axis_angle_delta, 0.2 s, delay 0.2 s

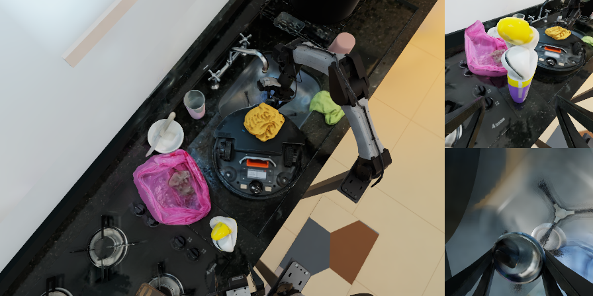R 422 -298 125, -7 63 -77, 74 -49 -46, 58. L 201 282 363, 67 -54 -51, -63 -78 1, 93. Camera 297 198 1135, 16 -21 -96, -79 -61 0

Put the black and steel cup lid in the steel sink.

right position: 1.5 3.5 -4.7; rotation: -0.09 -0.08 0.99 5.8; gripper: 4.5
left position: 0.0 0.0 0.0; rotation: 0.93 0.35 -0.13 0.2; gripper: 9.4
